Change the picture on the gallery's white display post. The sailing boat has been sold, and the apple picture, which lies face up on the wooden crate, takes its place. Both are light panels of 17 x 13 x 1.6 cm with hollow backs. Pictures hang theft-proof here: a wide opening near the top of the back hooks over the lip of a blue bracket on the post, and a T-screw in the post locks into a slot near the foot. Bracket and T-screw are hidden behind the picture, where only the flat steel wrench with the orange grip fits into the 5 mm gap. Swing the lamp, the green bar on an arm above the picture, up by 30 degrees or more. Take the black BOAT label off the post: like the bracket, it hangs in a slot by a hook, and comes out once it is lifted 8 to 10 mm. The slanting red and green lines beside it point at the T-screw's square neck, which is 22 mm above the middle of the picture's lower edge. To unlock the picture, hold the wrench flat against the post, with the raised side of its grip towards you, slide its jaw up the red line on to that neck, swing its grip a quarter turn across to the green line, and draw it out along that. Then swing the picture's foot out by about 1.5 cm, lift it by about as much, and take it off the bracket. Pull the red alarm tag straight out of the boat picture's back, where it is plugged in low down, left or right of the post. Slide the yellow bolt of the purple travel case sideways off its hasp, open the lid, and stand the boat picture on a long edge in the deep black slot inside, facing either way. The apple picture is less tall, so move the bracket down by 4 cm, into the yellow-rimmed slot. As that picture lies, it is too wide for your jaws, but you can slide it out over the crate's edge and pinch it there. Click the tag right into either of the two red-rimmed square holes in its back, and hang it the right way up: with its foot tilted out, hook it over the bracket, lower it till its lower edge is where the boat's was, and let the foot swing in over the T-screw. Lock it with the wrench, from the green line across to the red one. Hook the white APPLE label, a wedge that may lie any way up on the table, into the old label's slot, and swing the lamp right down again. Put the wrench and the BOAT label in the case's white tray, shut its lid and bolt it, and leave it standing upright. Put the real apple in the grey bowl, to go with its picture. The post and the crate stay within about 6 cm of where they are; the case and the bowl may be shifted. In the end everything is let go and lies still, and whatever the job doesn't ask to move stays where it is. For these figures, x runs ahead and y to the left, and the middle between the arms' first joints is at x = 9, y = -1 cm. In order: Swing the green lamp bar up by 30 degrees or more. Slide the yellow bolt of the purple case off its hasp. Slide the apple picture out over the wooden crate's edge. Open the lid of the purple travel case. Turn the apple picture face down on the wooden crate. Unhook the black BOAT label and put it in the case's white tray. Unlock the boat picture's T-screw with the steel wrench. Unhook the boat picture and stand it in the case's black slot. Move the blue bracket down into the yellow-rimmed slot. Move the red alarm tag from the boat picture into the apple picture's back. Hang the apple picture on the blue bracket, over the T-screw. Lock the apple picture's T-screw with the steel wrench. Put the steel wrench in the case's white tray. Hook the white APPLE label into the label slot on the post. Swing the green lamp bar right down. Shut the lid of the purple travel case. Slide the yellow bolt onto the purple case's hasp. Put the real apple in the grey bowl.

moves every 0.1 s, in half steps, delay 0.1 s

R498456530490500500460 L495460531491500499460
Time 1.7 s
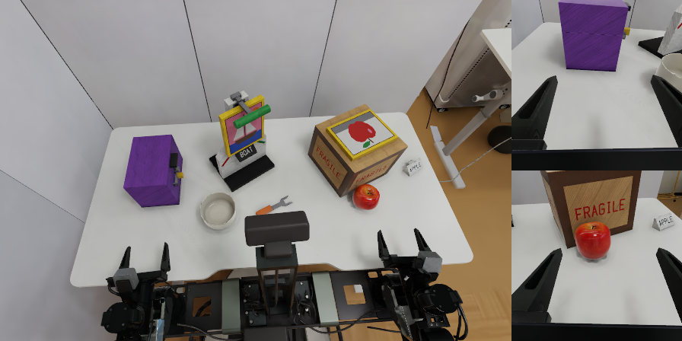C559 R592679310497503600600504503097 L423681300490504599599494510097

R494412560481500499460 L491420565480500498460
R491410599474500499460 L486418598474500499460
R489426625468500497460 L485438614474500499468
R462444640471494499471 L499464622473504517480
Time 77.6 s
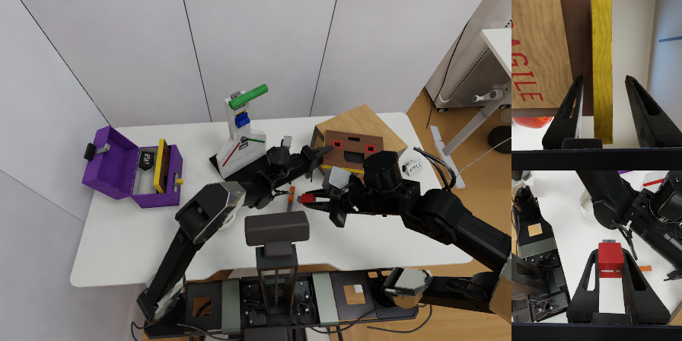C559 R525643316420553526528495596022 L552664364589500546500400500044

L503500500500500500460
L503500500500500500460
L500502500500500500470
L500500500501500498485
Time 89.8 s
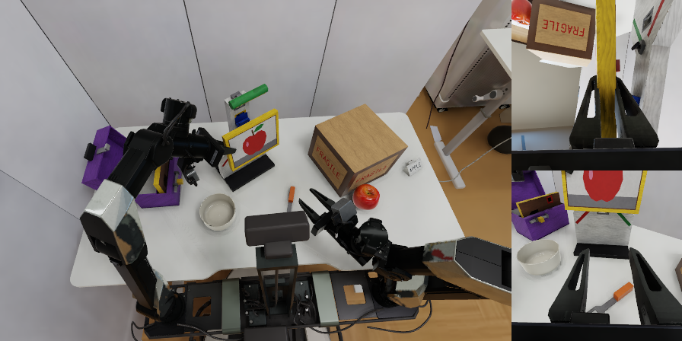C559 R529659327436502577577500564041 L482649357569563537443515580016

hold
hold
hold
hold
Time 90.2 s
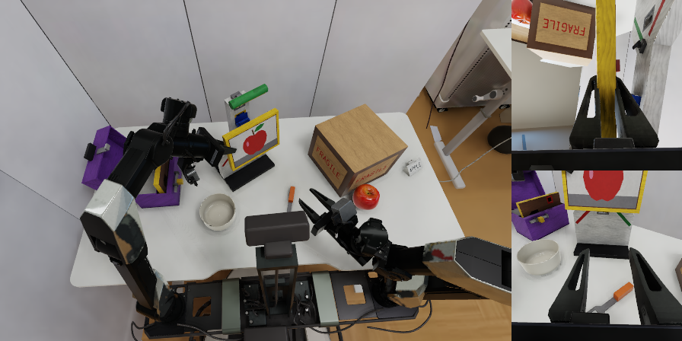C559 R529659327436502577577500564041 L482649357569562537443516581016

hold
R497510505507486476500 L491496509503500500490
R495520511514474453500 L484492518506500499490
R505516523516474447500 L481494523
R507510527517476448500 L482496522
R507514527517476448500 L483500520
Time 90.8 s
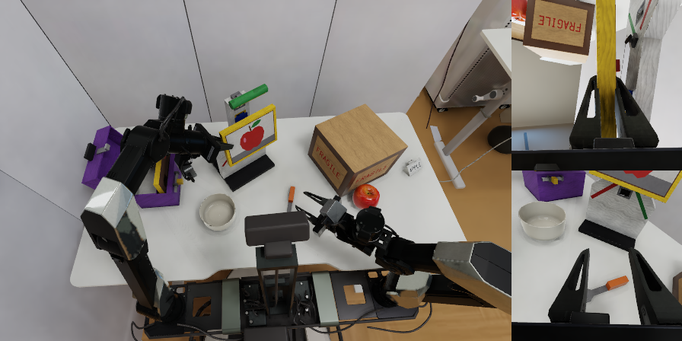C559 R526666327423522560553468579041 L479647360570561538443514581016

R503518527516474447500 L485500521
R502520528515474444500 L486500520
R499522529515474444500 L486500520
R497524525512474445500 L491504513
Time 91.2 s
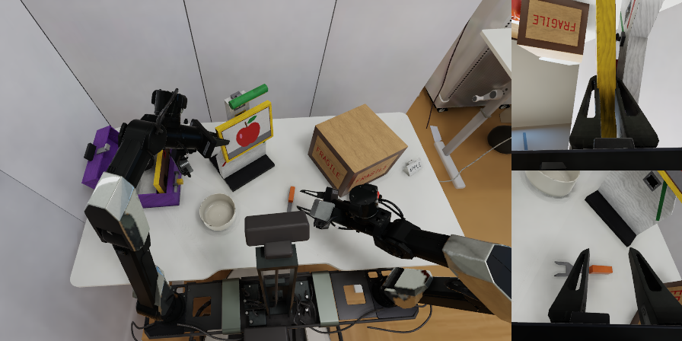C559 R526670330425545548517443581041 L477647364570561538443514581016

R495528524511472444500 L495510507503498500490
R494528523512470442500 L500514500
R492532521513470440500 L500516497
R490534520513470440500 L500518497
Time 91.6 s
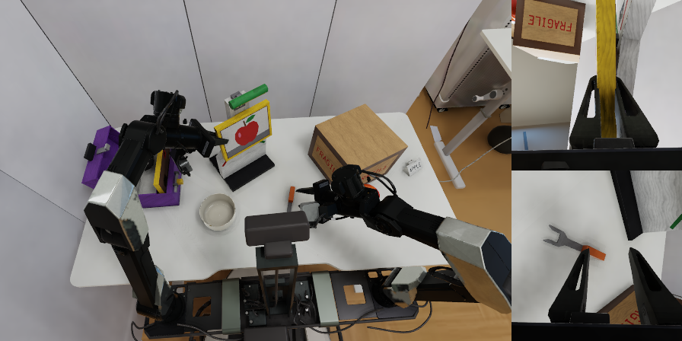C559 R527675333439569540476436573041 L476650365570560539443514581016

R487534518512468442500 L498516499
R486534517510466441500 L500512500504500505490
R487536515510466441500 L500510500507500510490
R487538515511468439500 L500508500509500511490
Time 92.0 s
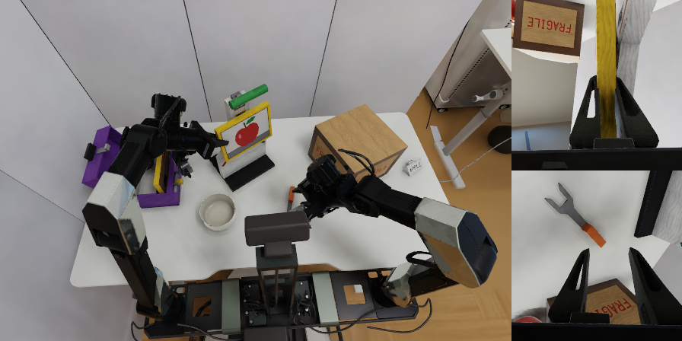C559 R526680336462585536437448557041 L476650365569560541443509582016

R487538515511468439500 L497508500509498509490
R483538513510466441500 L497508500509498509490
R485540514510464441500 L496508502509500511490
R485542514512466442500 L497506500504500508490
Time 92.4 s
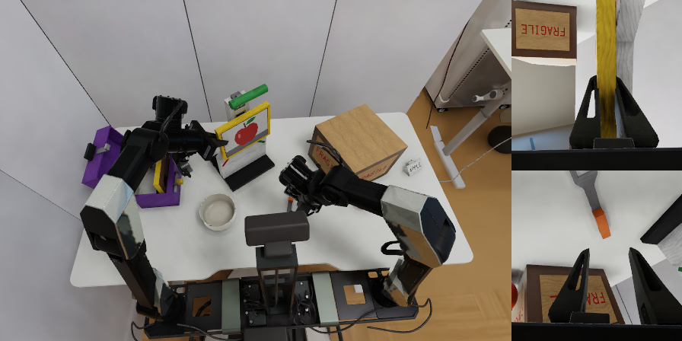C559 R526685339490591540410475536041 L476651366565560546443500582016

R487544515512468442500 L500506500
R490546515506478460500 L500508500
R494546515500490480500 L498508499
R501530513500498493500 L498506499
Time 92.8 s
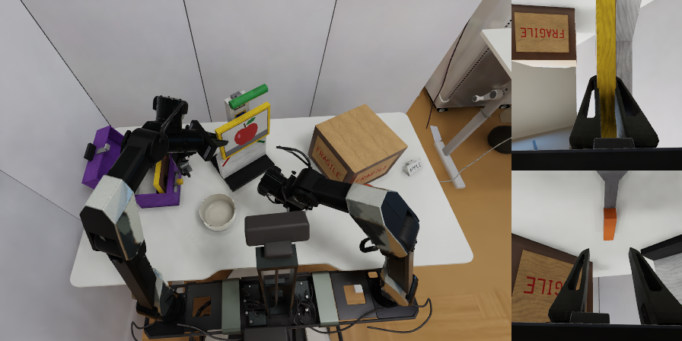C559 R524692341508589545402498521041 L476651366565560546443499582016

R504514508 L500506500
R504504505 L500506500
R504502505 L498506499
R502502504 L497504500
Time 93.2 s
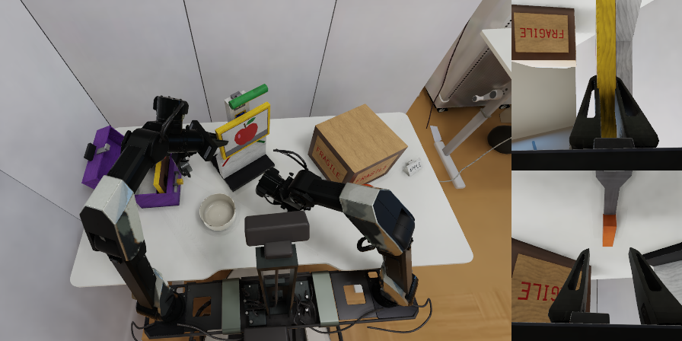C559 R525694342508589545402499521041 L476651366565561546443499582016

R502502504
R502500504
hold
hold
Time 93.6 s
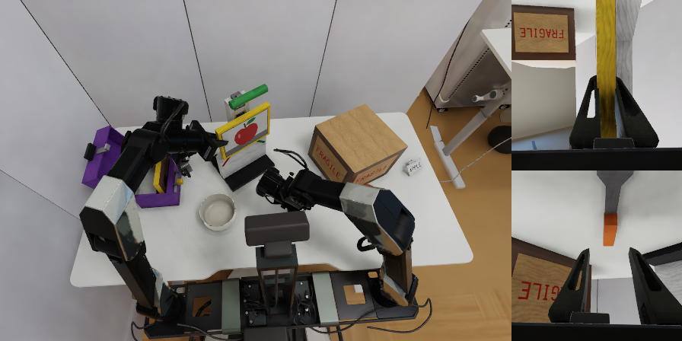C559 R525694342509589546402499521041 L476651366565561546443499582016

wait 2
R498524516498498499500 L501502498500500500521
R498548530498496499500 L501502498500500500521
R506562533 L501500498500500497517
R513562527 L503496500
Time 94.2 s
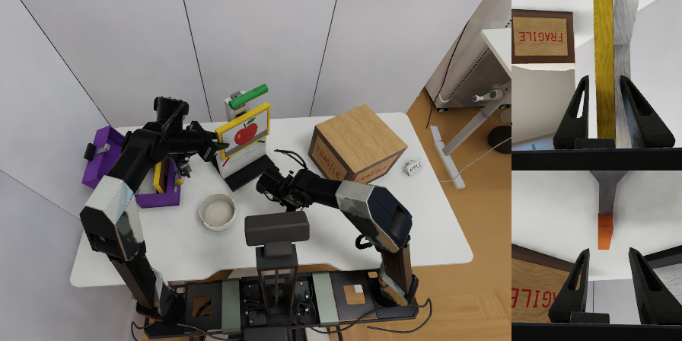C559 R524700347508588546402499519041 L475652366563562546442498582035

R510544517 L503498500
R507530510 L504496501
R502514504 L479478485
R503506500 L457458471
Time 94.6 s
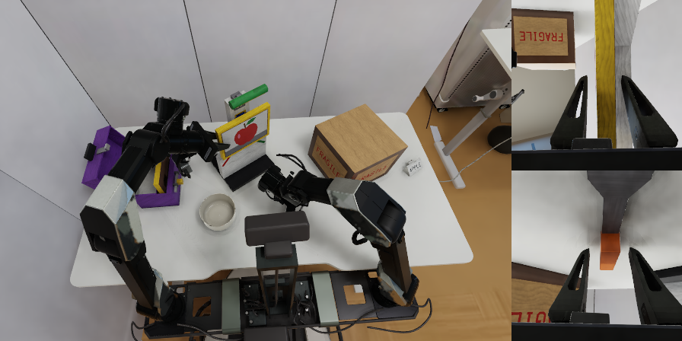C559 R525706350509589546402500519041 L475652364565562545443500582036

L451456455511516508507
L462468446524534517507
R498500499499500502460 L483496444527546524500
R498502499499500502460 L497514446529550528500
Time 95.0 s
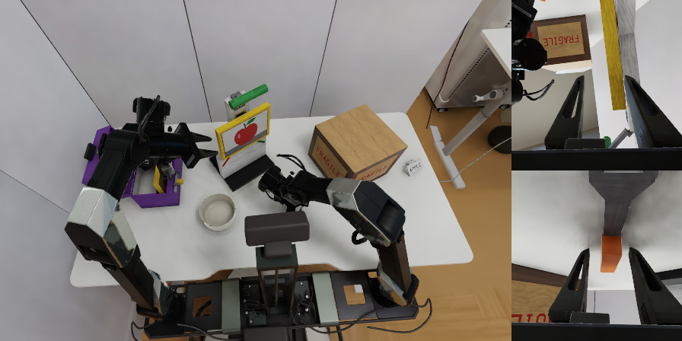C559 R525706349509589545402500519028 L468646354567563539464481591042

R500500500500500500473 L503522448528552530500
R501500498500500500485 L501524447528554530500
R501500498500500500485 L503522448530556531500
R501500498500500500485 L504522446530554531500
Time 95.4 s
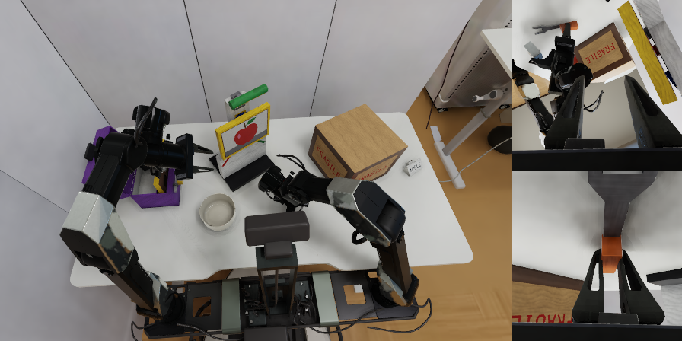C559 R525706349508589545402499519016 L468650345566570528507457590042

L504522446531554529500
L505520445531556529500
R498470506501506508490 L502520445530556531500
R495438511503512517490 L504522446530556531500
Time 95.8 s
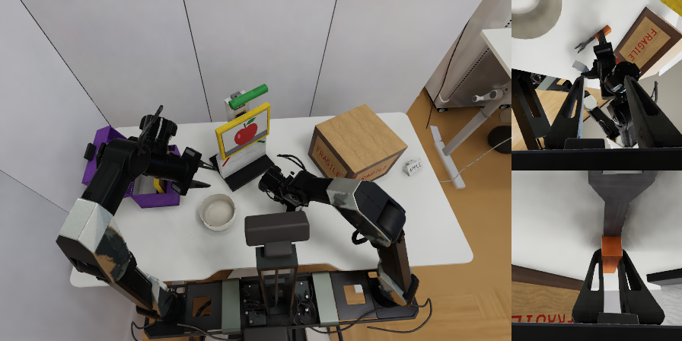C559 R526706349509589544402500520016 L469655335559578520550445567042

R489434529509528539490 L504522446531556529500
R483446542515538555490 L506520447531556529500
R489468546515542558490 L506518447531556529500
R493480544514542556490 L507520446531556529500
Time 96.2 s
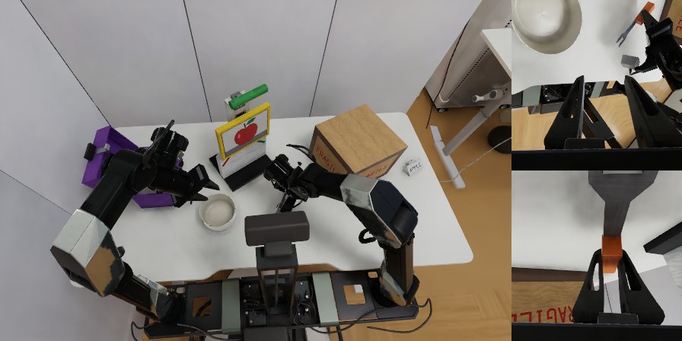C559 R522697355492586550414468540016 L469659325548586517581449528042

R494484543514542556490 L504512463519534518500
R494484543512540555490 L504504483507512505500
R493484541512540555490
R493486544512542555490
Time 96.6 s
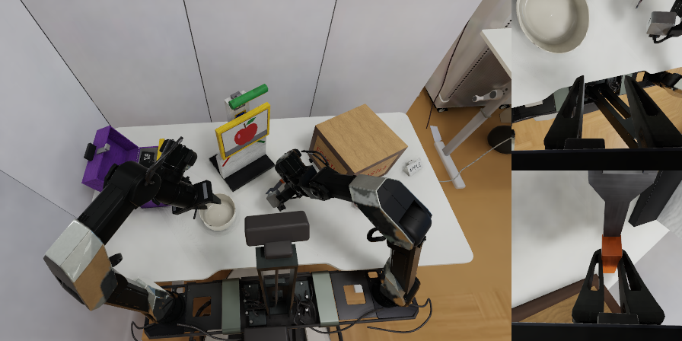C559 R520695364476575562448437557016 L469660320544588518588453511042

R493490541513542554490
R494492543513542554490
R493496541512540553490
R491500543512540553490
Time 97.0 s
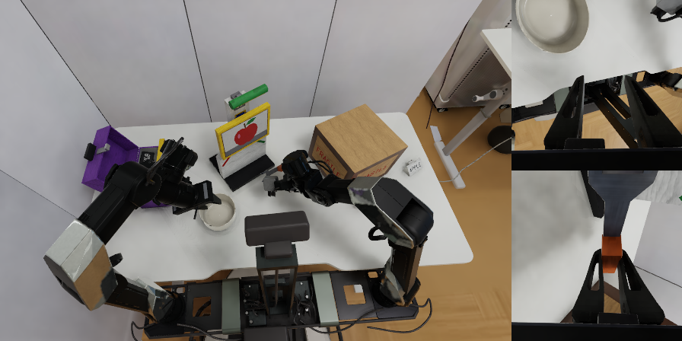C559 R519692372470558576495420560016 L469660320545588518588453511042

R488500541512540553490
R483502537510538551490
R480500538510536551490
R477500540511534550490
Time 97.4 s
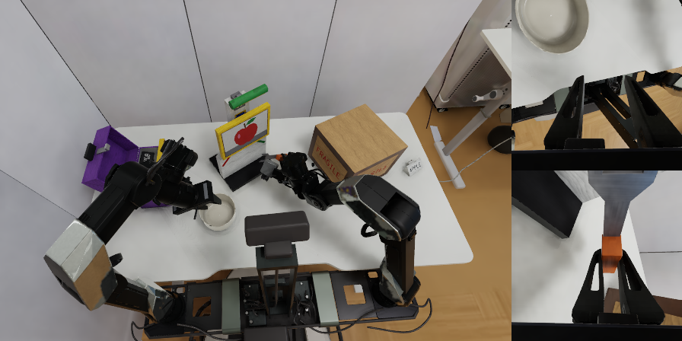C559 R517690380475541588542423548016 L469660320545588518588453511042

R479504537507522532490
R478508534502510514490
R485502521
R492500511
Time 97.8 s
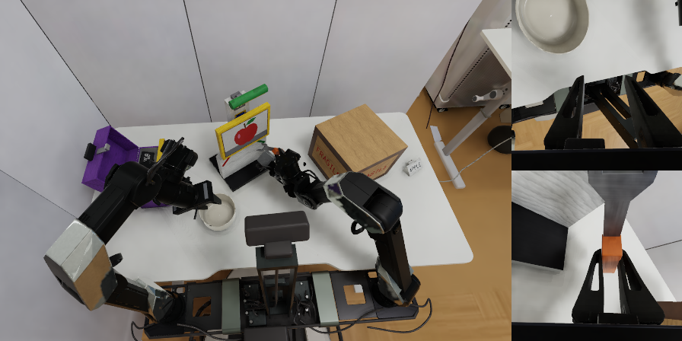C559 R514691386479535591557429541016 L469661320544588518588453511042

R497498505
R498496503
R498494503
R498494503
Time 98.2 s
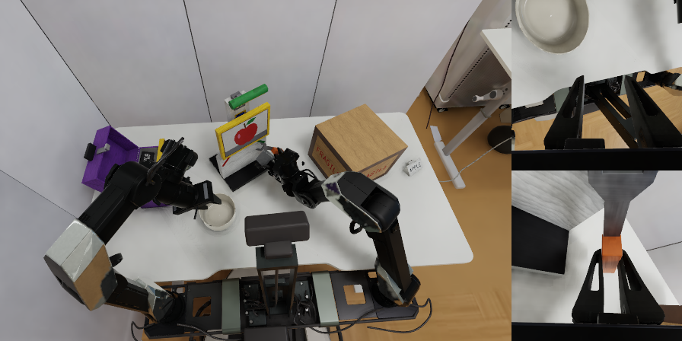C559 R514692386479535591557429541016 L469661320544588518588453511042

R499496502
hold
hold
R488496513
R475494524503498500490
